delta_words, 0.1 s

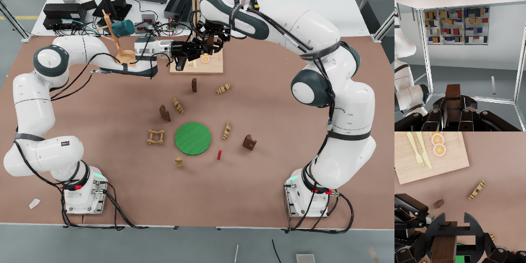R 62 757 811, 0 100 0, 97 0 -26, 83. L 41 787 815, 95 -21 -22, 23 0 97, 21. Camera 1123, -1 90 44, 100 1 0

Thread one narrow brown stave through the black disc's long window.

R close 40 L left 6 up 1 away 1 cw 1 tipright 1 close 21
